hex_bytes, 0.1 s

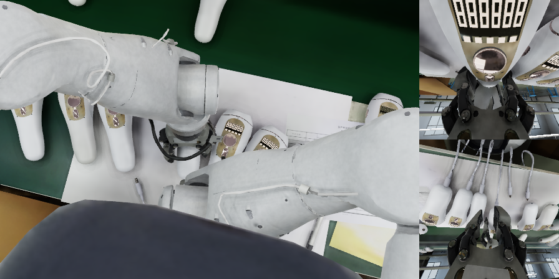R -23 888 35, -2 99 12, -100 -3 7, 24. L -42 927 127, -2 97 -25, 100 1 -2, 55. Camera 974, 0 99 16, 100 0 0

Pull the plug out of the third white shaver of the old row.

7F482A81281C808800CCF800800800800800800AA7
